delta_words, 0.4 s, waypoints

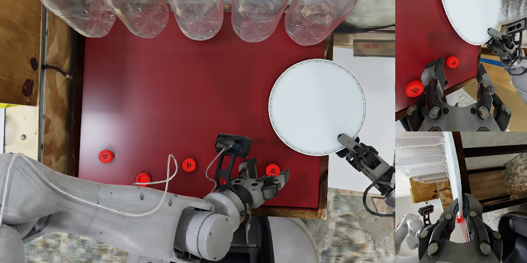R 255 1011 6, -67 25 69, 17 97 -19, 6. L 95 958 -67, 57 73 37, 81 -59 -8, 61. Camera 1018, -6 100 2, 100 6 0

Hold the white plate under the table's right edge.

R up 10 away 1 tipaway 0 close 6 L left 1 up 1 close 1
